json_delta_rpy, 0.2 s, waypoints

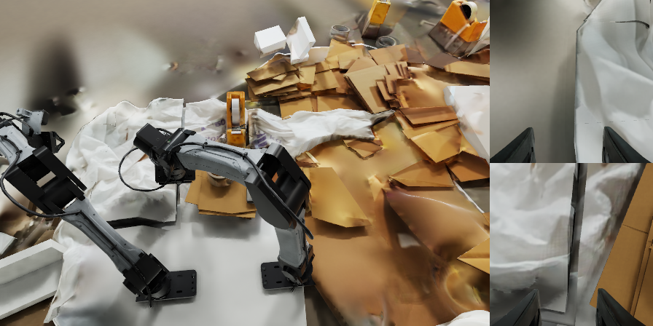R 270 135 132, 33 21 -92, 9 -98 -19, 40. L 456 546 109, 65 -5 -76, -5 -100 2, 47. Camera -185 -38 838, 56 -4 -82, -9 -100 -1

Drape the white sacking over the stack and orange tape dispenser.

{"right": {"position": {"x": -15.2, "y": 9.4, "z": -8.0}, "rotation": {"roll": 2.3, "pitch": -7.4, "yaw": 0.1}, "grip": 0.41}, "left": {"position": {"x": 0.3, "y": 1.1, "z": 3.0}, "rotation": {"roll": 0.4, "pitch": -0.4, "yaw": 0.0}}}
